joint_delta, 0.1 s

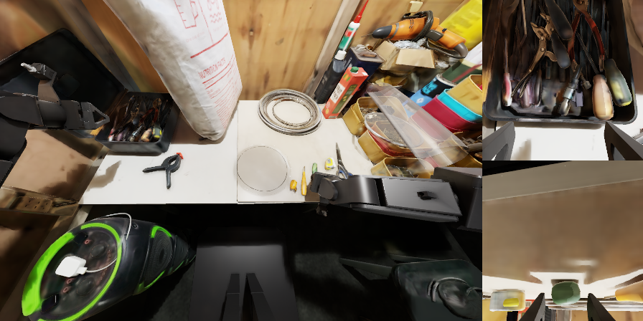R joints -42 56 92 -122 56 71 33, 427 -290 20, 64 -14 -76, 21 98 0, 31. L joints 6 -60 3 106 59 13 -65, 544 458 219, 67 0 -74, 1 -100 0, 67. Torso joints 48. Base. Camera 220 26 512, 51 -3 -86, -2 -100 2

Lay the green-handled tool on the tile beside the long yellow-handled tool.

R497500501499494510500501 L500500500500500500500501 B500500500
